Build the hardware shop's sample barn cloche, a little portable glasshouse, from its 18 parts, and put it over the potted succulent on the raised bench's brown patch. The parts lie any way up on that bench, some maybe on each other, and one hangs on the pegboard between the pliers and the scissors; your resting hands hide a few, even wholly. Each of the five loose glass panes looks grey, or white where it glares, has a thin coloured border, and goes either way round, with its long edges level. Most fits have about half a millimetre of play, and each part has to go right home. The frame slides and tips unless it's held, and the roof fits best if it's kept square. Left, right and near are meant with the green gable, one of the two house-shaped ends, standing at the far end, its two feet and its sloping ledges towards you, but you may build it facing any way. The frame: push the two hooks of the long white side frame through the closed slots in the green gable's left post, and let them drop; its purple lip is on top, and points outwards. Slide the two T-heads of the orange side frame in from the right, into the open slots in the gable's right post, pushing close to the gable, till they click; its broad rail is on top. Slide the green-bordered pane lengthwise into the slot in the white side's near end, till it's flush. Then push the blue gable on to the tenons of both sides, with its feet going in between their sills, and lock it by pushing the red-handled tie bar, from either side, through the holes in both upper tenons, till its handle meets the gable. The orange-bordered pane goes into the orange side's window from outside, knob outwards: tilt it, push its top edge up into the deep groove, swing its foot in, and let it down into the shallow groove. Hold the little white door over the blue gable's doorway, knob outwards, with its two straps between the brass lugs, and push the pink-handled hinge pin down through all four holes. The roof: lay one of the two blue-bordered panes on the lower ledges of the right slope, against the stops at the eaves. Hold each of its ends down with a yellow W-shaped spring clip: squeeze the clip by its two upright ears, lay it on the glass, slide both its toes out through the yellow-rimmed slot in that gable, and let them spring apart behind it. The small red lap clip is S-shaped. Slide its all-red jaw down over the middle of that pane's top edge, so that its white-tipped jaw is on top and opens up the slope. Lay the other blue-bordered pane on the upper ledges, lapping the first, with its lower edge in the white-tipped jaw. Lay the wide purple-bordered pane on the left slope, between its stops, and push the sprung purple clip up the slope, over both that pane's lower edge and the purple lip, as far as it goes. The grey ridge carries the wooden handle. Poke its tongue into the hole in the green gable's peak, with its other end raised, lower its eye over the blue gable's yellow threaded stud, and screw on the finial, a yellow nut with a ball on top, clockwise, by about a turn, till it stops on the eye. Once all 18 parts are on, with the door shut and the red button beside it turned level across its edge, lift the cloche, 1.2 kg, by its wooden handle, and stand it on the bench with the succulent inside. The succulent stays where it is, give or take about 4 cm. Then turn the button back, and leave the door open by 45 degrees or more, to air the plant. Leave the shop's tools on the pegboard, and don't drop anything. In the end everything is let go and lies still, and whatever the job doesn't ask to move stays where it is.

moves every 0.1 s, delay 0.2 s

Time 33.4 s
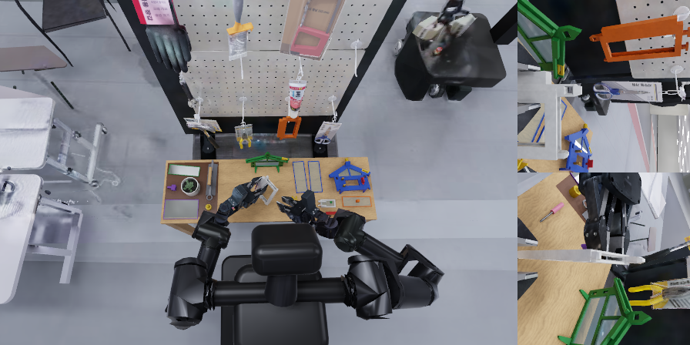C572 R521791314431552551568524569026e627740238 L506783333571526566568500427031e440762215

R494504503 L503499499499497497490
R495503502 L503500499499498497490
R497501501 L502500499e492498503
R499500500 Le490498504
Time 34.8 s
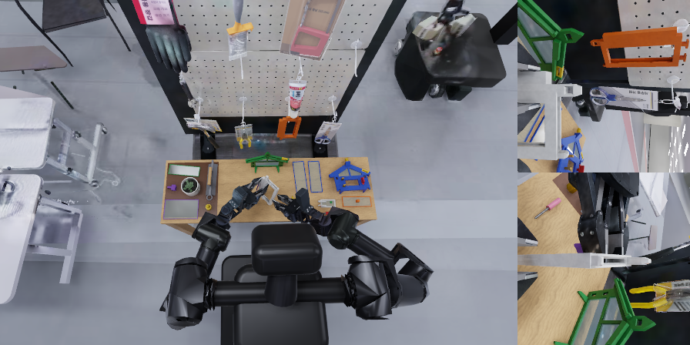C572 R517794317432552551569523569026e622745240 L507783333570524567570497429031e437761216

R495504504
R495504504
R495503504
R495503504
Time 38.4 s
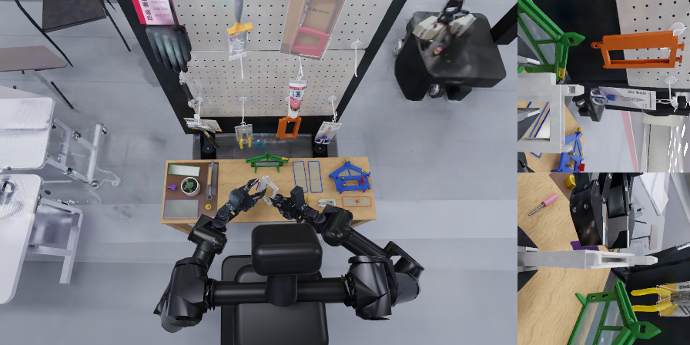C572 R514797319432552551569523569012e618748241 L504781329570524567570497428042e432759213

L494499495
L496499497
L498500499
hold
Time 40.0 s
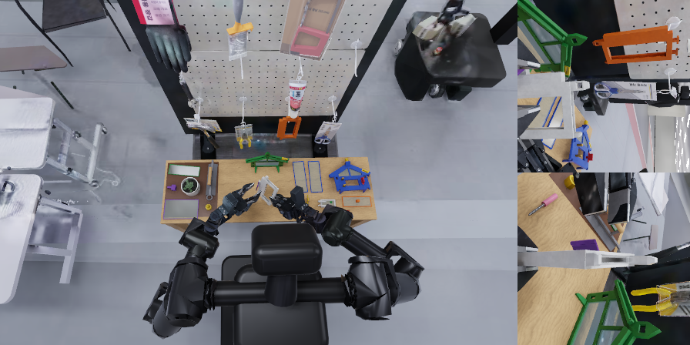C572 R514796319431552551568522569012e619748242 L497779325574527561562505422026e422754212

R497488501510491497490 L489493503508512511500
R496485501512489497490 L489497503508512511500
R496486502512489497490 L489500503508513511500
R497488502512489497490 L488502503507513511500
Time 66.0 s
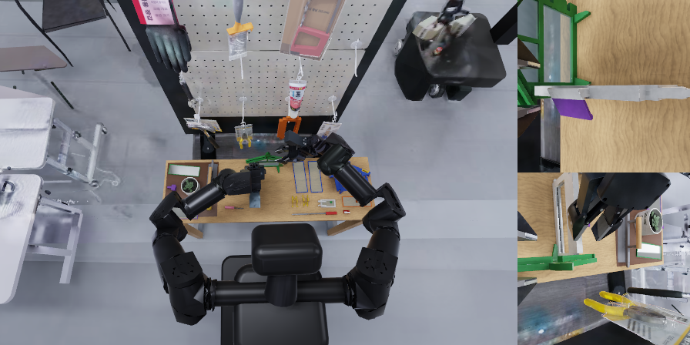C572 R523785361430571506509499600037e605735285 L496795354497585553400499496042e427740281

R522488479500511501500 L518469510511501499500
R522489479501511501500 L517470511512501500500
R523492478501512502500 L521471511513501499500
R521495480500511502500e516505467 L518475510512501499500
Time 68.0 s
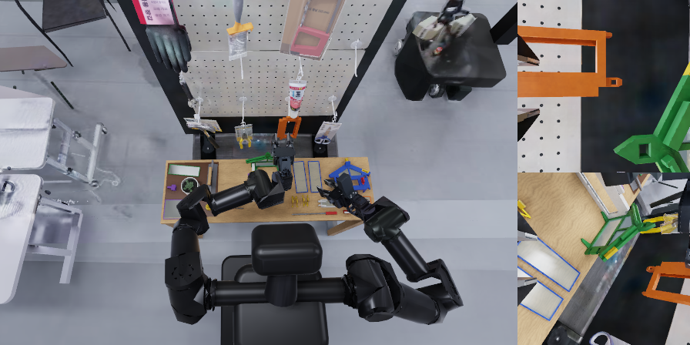C572 R565783330449565557575500567037e632733226 L524760377497528596400500497043e446741288

L502501507
L501501508
L500501508e502494506
L501500507e502493506
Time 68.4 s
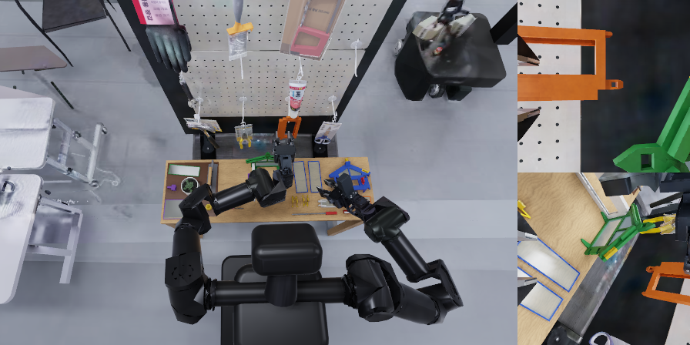C572 R565783330449565557575500567037e632733226 L524762379497527596400500497043e448740289

L501500506
L501501502
L501500500
hold
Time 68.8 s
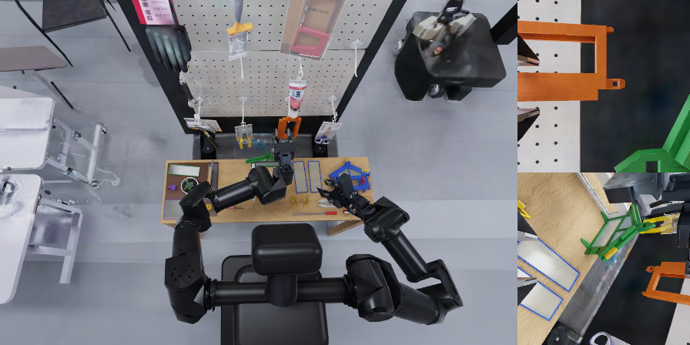C572 R565783330449565557575500566037e631733226 L524762381497527596400499497043e449739290

hold
L502502506
L502503510501501500500
L499503509
L499502508
L500502507
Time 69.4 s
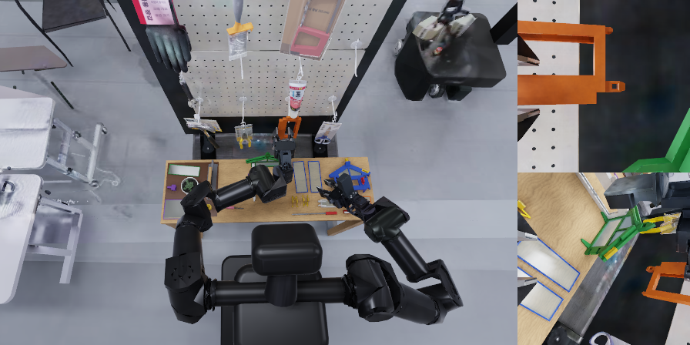C572 R565783330449565557575500566037e631733226 L524763384498526596400500498043e450738290

L500501507
L499501507
L500500508
L499501508e503494505
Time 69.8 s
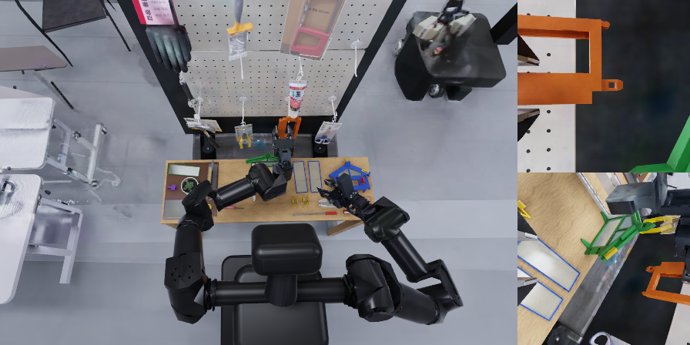C572 R565783330449565557575500566037e631733226 L524764387498526596400499498043e451737291

L500500504e501494505
hold
L499500500500500501460
L499500501500500500460
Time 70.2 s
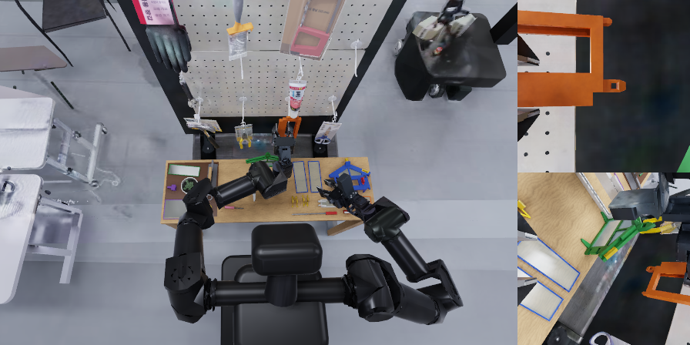C572 R565783330449565557575500566037e631733226 L524764388498526596400500498043e452736292

L499500501500500500469
L499500500500500500470
L499500500500499500470
hold
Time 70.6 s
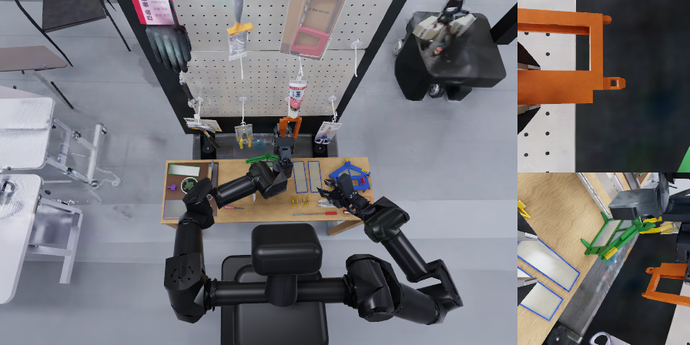C572 R565783330449565557575500566037e631733226 L524764388498526596400499498031e452736292

hold
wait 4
L499496499
L500493498
L500494493
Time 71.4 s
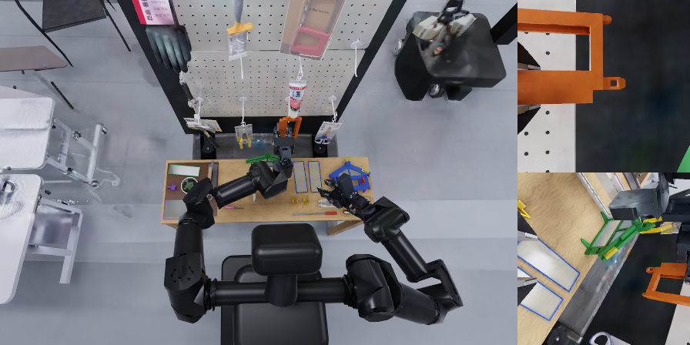C572 R565783330449565557575500566037e631733226 L524763388497526596400499497031e452736292

L499496489
L499499483
L500500480
L501500482
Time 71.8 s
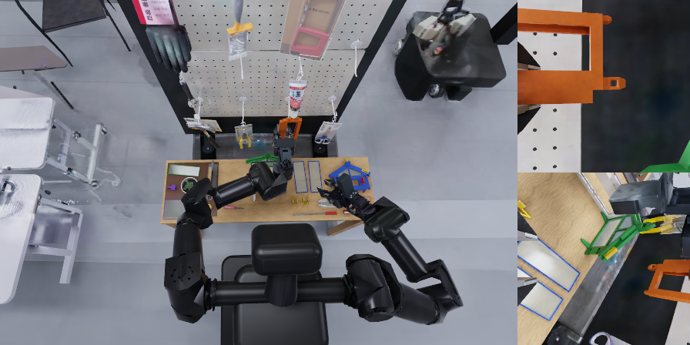C572 R565783330449565557575500566037e631733226 L524762384497526596400500497031e450737292

L501500489
L500501491
L499500491
L500501491e495497501
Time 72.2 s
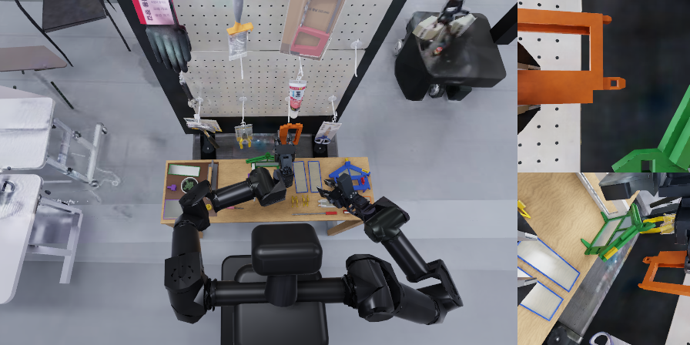C572 R565783330449565557575500566037e631733226 L524761379497526596400500497031e448738290

L500500492e495497502
L500498493
L500498493
L499500494
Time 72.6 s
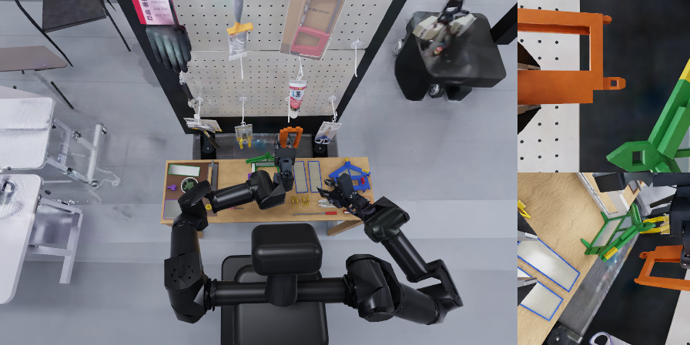C572 R565783330449565557575500566037e631733226 L525762375497526596400500497031e446738290

L499501496
hold
hold
hold
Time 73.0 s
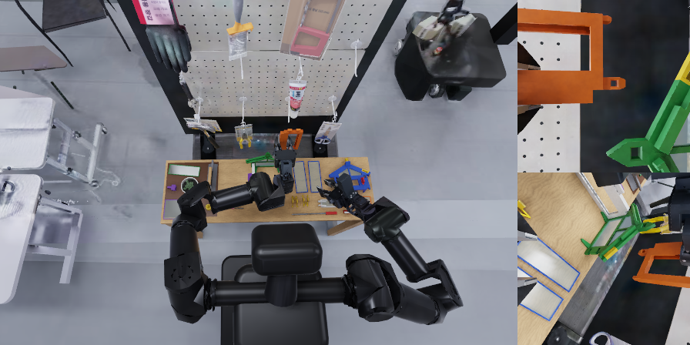C572 R565783330449565557575500566037e631733226 L525762374497526596400500497031e446738290

L499499495
L500498491499501500490
L501495491497502500490
L500491493495503499490
L499481495492504498490
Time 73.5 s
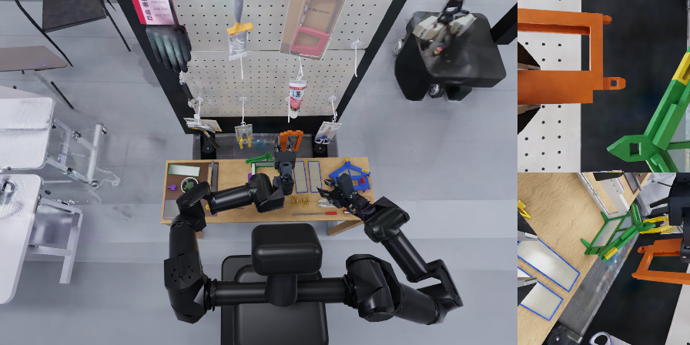C572 R565783330449565557575500566037e631733226 L525761370499530595400500499031e443737290

L498476494490504497490
L499472494489505495490
L499474492486506494490
L498478493486506492490
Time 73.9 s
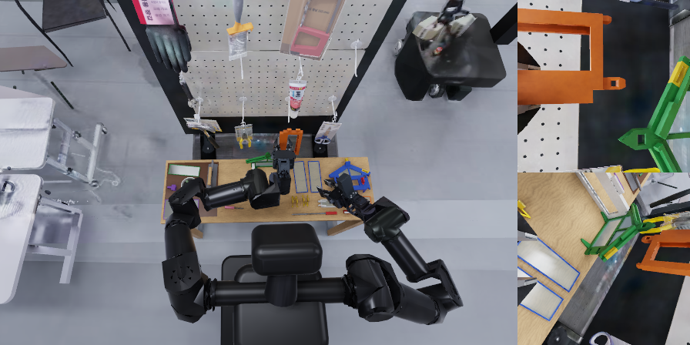C572 R565783330449565557575500566037e631733226 L524755367506544590400505505031e439733292

L498482494488505490490
L498491494487505489490
L498494495487505489490
L497496495487504489490
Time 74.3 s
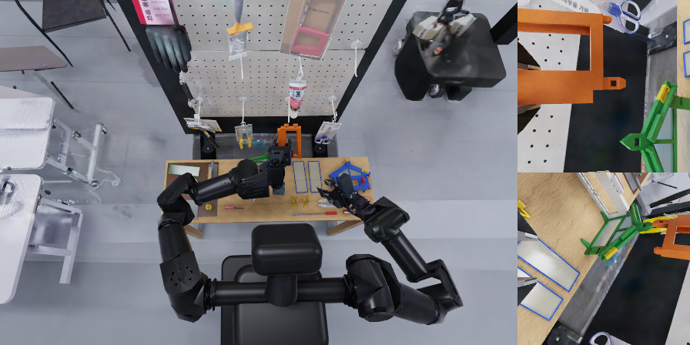C572 R565783330449565557575500566037e631733226 L524749363521559578403521511031e433729292

L497497494487504488490
L497497495488504488490
L497497495488504489490
L497498495487504489490
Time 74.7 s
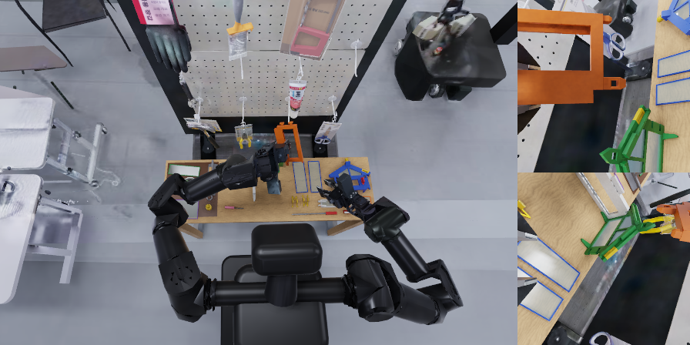C572 R565783330449565557575500566037e631733226 L524748360540568561410542511031e427728291

L496498496487504489490
L496498496487504489490
L497498496486503489490
L497498496486503489490
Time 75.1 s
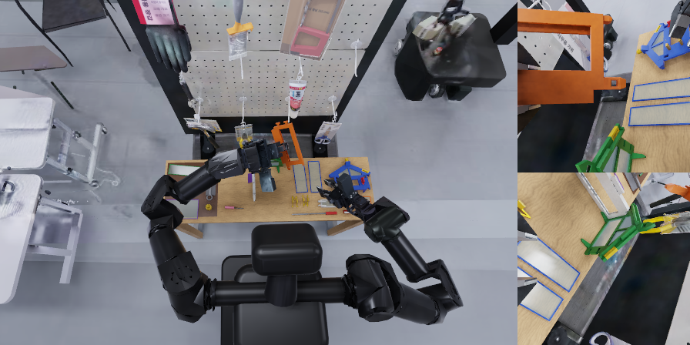C572 R565783330449565557575500566037e631733226 L523747357554570547418557508031e424728289

L496498496487504489490
L496499496487504489490
L496499496487503489490
L496499495487503489490
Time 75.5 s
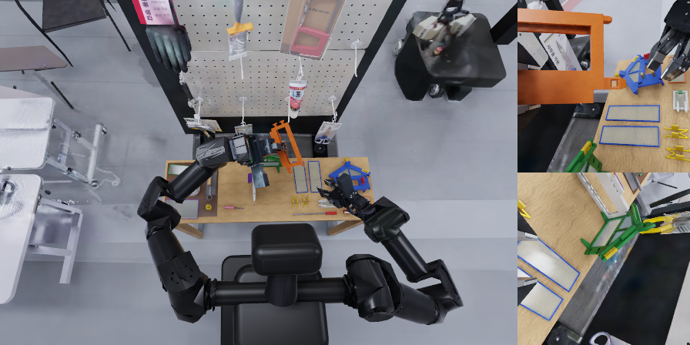C572 R565783330449565557575500566037e631733226 L523746354568567529430571500031e422728288

L496498495486504488490
L497498496486503488490
L498499497487501488490
L499499495488501487490
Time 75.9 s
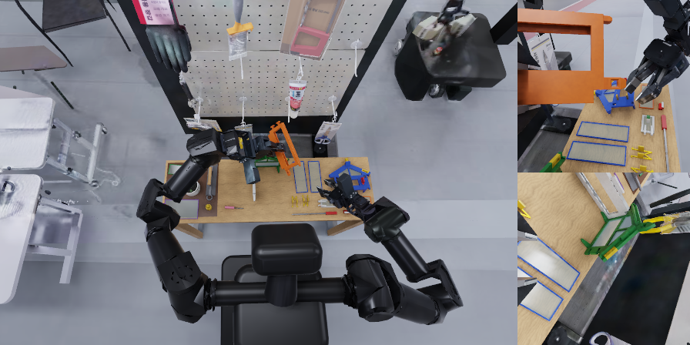C572 R565783330449565557575500566037e631733226 L522745352581558512443581488031e422729287

L498499495487500487490
L498499495487499486490
L499499495488498486490
L499500498493499492490
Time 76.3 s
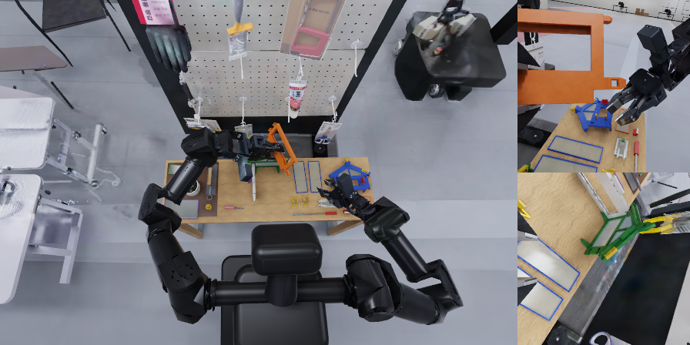C572 R565783330449565557575500566037e631733226 L521744349591542503461588473031e422731286

hold
L501497500
L501496500
L501496500
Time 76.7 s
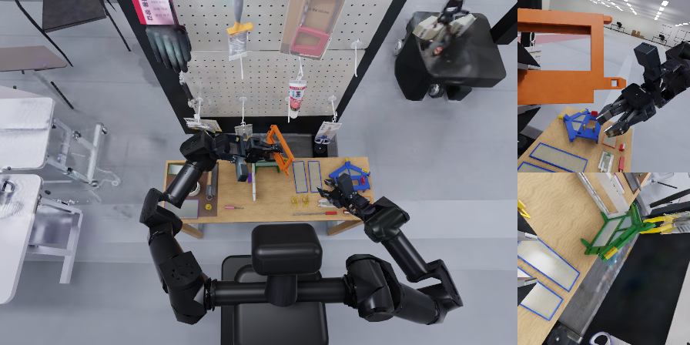C572 R565783330449565557575500566037e631733226 L521746349593536502467588467031e422734284

L501497500
L501497500
L501497500
L501497500
L501497500
L501497500
L500498500
hold
L500499498496498494490
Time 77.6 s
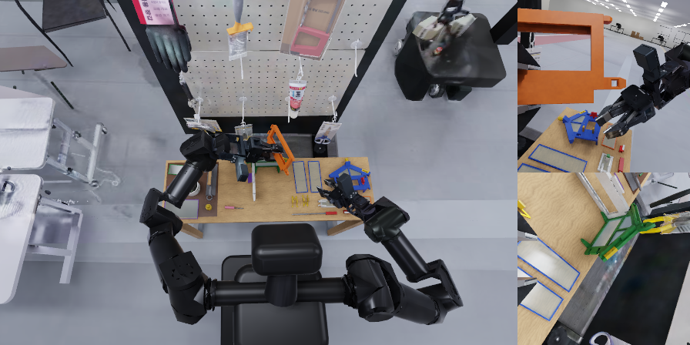C572 R565783330449565557575500566037e631733226 L521745349594535502467589467031e422735283

L499498497491496488490
L497503495488495487490
L496504496489494487490
L497504496489493487490
L497503496489493488490
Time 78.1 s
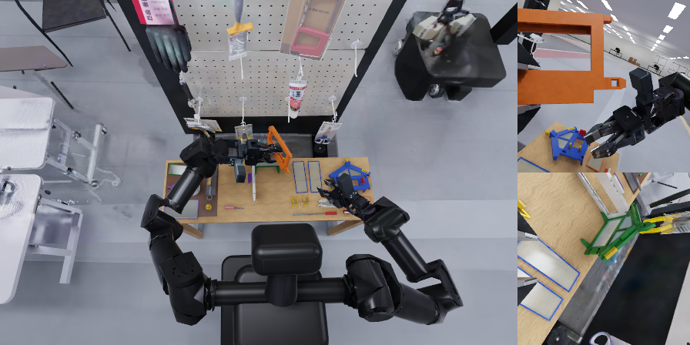C572 R565783330449565557575500566037e631733226 L520744347599514506491587452031e422740277

L497503496490493488490
L497502496490493487490
L497503495489493487490
L498503496489493487490
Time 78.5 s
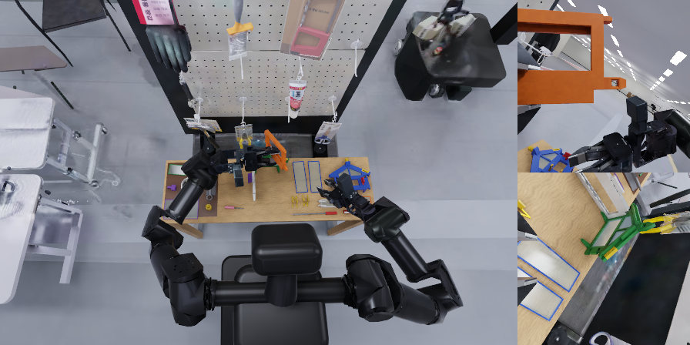C572 R565783330449565557575500566037e631733226 L519744346599498515511580441031e422745271

L498502495489493487490
L498502495489493487490
L499502495490494487490
L499502495490494487490
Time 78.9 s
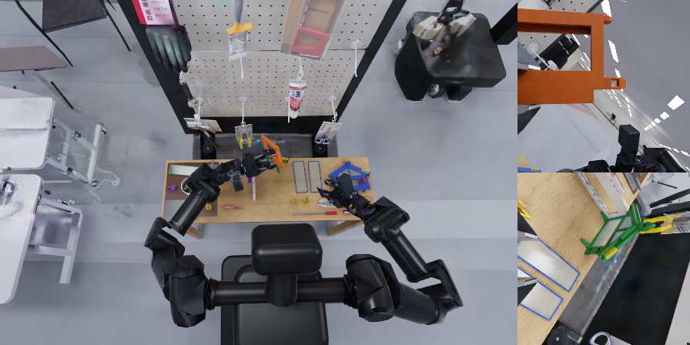C572 R565783330449565557575500566037e631733226 L518744345594481527533566432031e423750262

L498501495490493487490
L498502495489493487490
R489492501502497501500 L499502495489493486490
R479483503505493503500 L499502495490493487490
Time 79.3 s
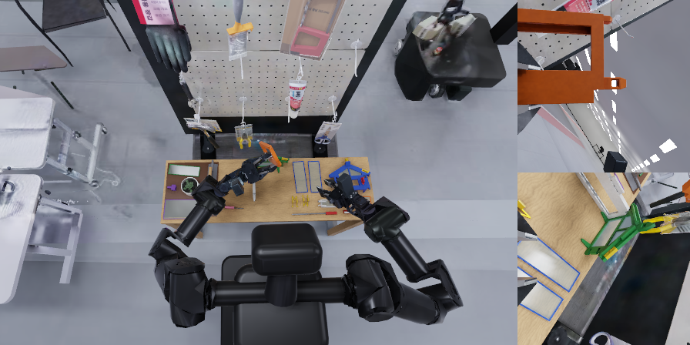C572 R565783330449564557574500567037e632733227 L517744344584466542554545429031e426756254

R472478505507491504487 L499502495490494488490
R471480505508490504487 L498501496491494488490
R479486503505493503491 L499501497494496492490
R478490503505493503500 L499501497494496492490
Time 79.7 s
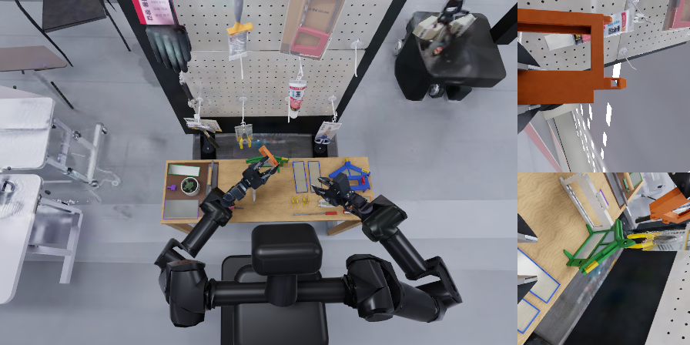C572 R555775331439556556566498575027e631734229 L516745343573459554566526430031e430759247

R469488505508490504500 L498501497493495490490
R473492504506492504500 L500503495493496492490
R473494504506491504500 L499505497493495492490
R468494506508489505500 L499506497492494490490
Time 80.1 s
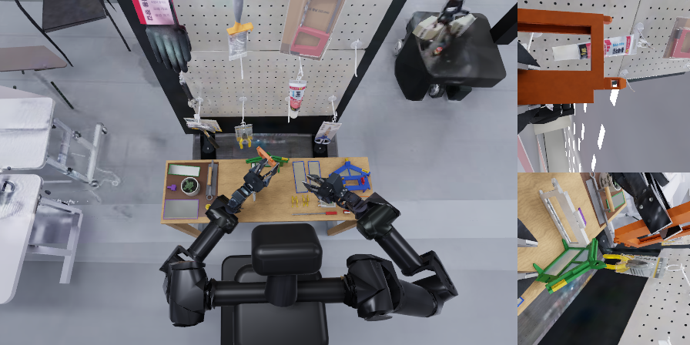C572 R543771332429547552556494582025e629737233 L515746342563455564574509434031e434762241

R474496504506492504500 L500507497494496492490
R474501504506492504500 L499513498493494492490
R472503505507491504500 L498517499491492491490
R480504503504494502500 L501515497493495494490
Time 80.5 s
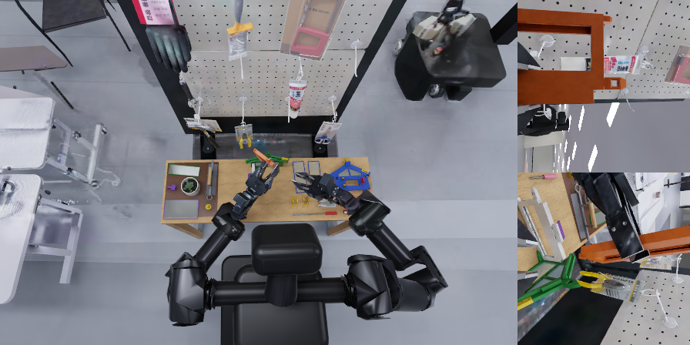C572 R533769333420538547547489588025e626741237 L514748343551454572580495440031e439764237

R486503503503496502500 L500514498494495495490e504501499
R487503503503496502500e489511504 L499516499494494495490e504501501
R488505502502497501500 L502517498494495496490
R491502502 L501511499496496497490
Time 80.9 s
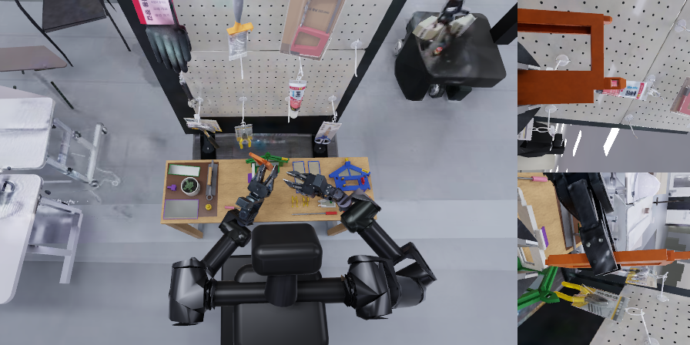C572 R526771334415532542540485591025e622745240 L513755342540457581584482449031e444765234

R492502503501499501500 L501508498497498498490
R493502504 L500507499498498498490e497499507
R493503503 L500507499498498498490e496499509
R493502503 L502506499498499499490
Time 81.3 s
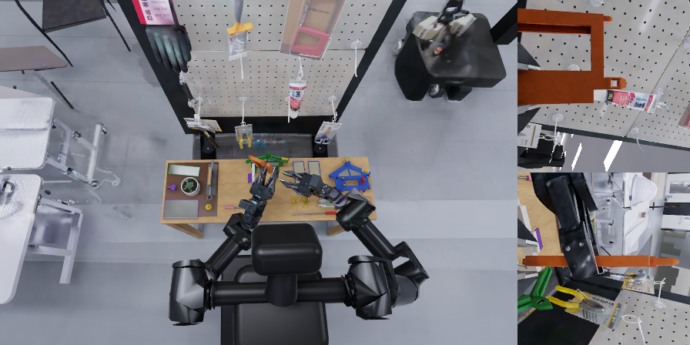C572 R522772335414530542539485591025e619748241 L513759342533460585586475455031e446765234

R494502503 L501506499498499498490
R494502504 L501506499498498498490
R496502503 L502505498e497499507
R498501501 L501501498e494499508
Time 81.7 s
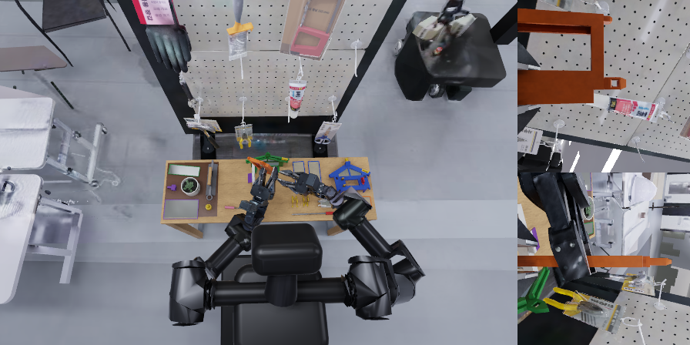C572 R520773336414530542539484591025e617749242 L513762343530461587586472458031e446765236

hold
hold
hold
R495501503500499500500
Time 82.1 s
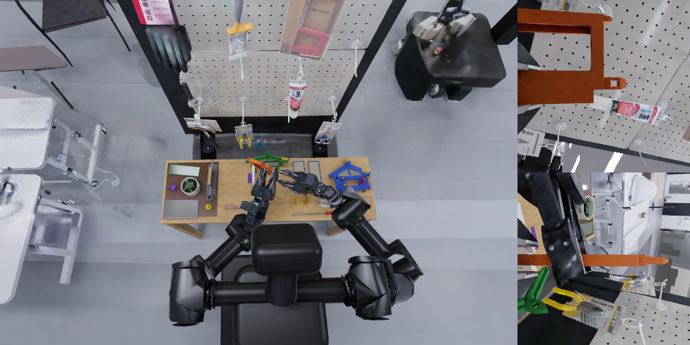C572 R519773336414530542539484591025e616750243 L513762342529462588586471459031e445765237

R490503506
R492502504
R494502503
R493503504
R492503504
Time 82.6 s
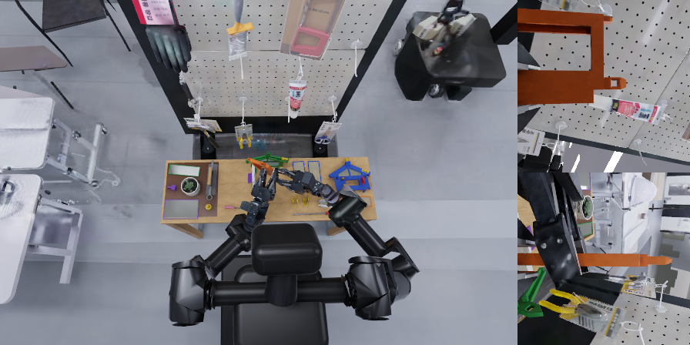C572 R516774338414530541538484591025e613751245 L513762342530462587586471458031e445765237

R493502503
R495501503
R495502503
R494502503
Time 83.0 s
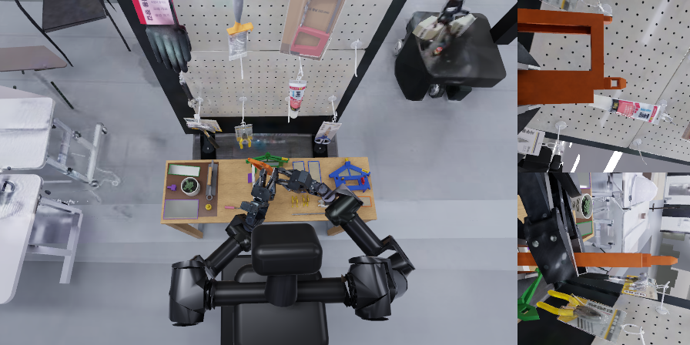C572 R513775339414530541538485591025e611753247 L513762342530462587586471458031e445765237

R494502503
R497501502
hold
R500500500500499500475
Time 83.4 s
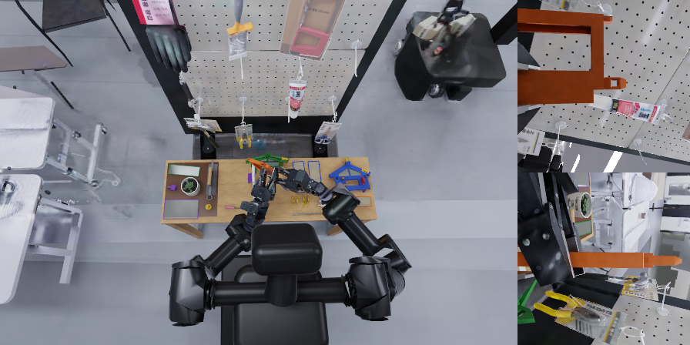C572 R511775340414530541538485591025e610753248 L513762342530462587586471458031e445765237

R500500500500499500475
R500500500500500501488
R500500500500500501489
R500500500500500500489
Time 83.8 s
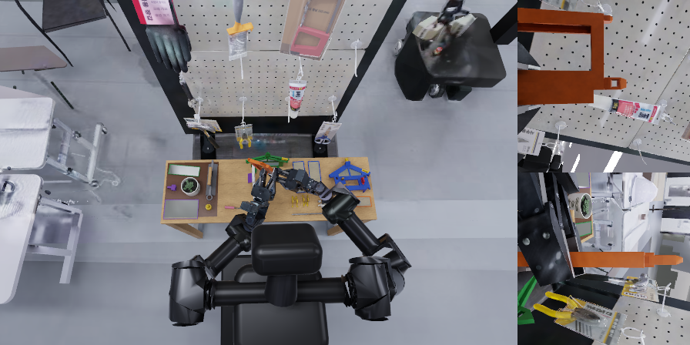C572 R511775340414530540537484592012e610753248 L513762342530461587586471458031e445765237

R501500500500500500488
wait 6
L500501500500500500514
L500500500500500500512
L500500500500500500510
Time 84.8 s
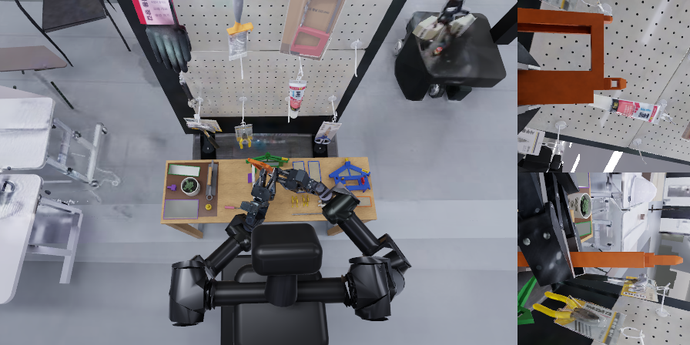C572 R511775340413530540537484592012e610753248 L513762342530461587586471458031e445765237

hold
hold
hold
hold
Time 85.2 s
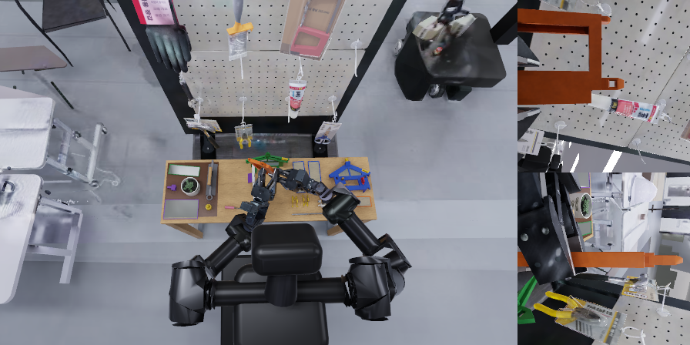C572 R512776340414530540537485591012e610753248 L513762342530461587586471458041e445765236

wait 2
L498504494
L495507487
L493510484
L494508486
L496506489e491498500
L497504493e492498504
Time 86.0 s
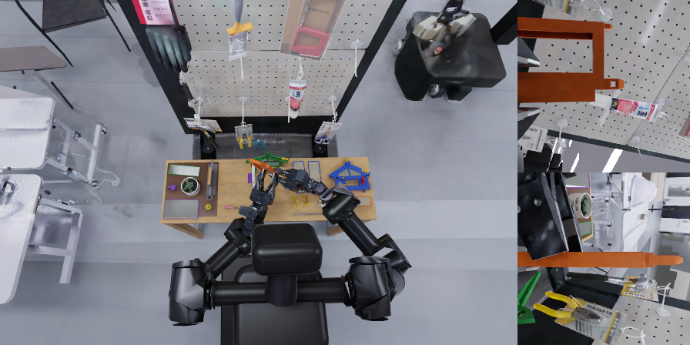C572 R512776340414530540537485592012e610753248 L511764337530461587586471458041e443765234

L498502494
L497502494
L497504493
L497504493
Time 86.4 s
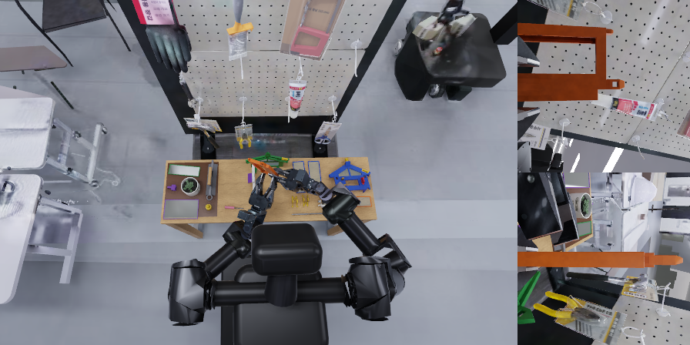C572 R512775340413530540537485592012e610753248 L510766334530461587586471458041e441764234

L497504493
L498503495
L499502498e496499504
Le496499505
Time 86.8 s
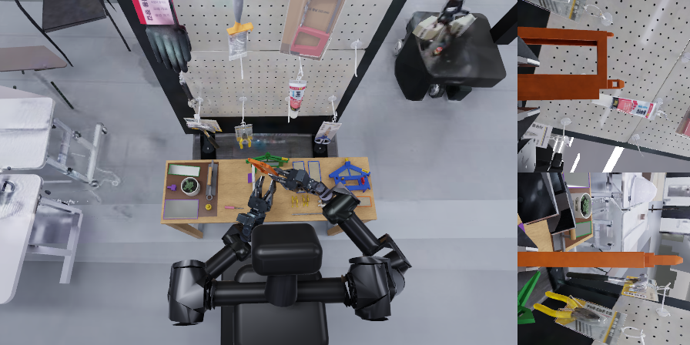C572 R512775340413530540537485592012e610753248 L510767331530461587586471458041e440764233

hold
hold
hold
hold
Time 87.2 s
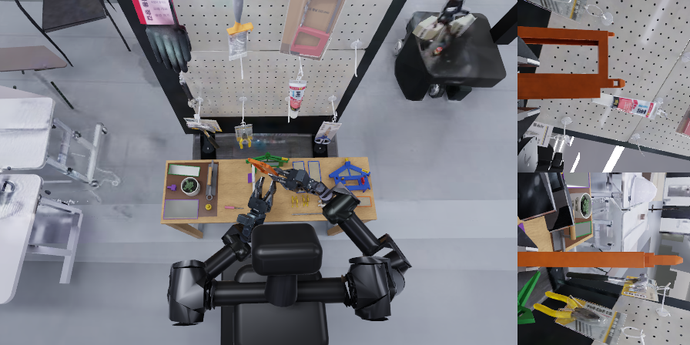C572 R512775340413530540537485592012e611753249 L509767331530461587586471458041e440764233

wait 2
R502487497501498498490
R505474495501496497490
R508464496503495496490
R509464495504495495490
R508468496504495496490
R508471496504493494490
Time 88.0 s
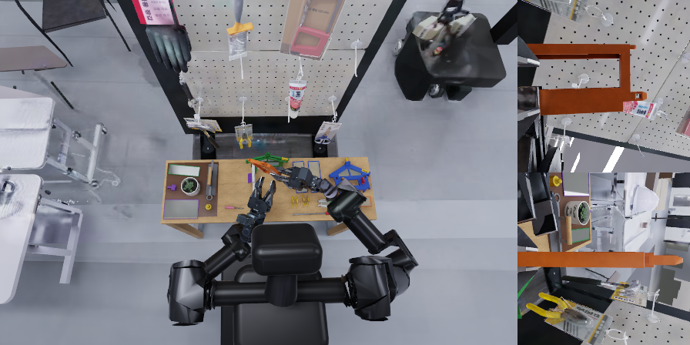C572 R514764338413534535530481593012e615749251 L509767331530461587586471458041e440764233

R510472496504491492490
R511473497506489491490 Le496499506
R511477498507487489490 Le496499507
R511483499507487488490
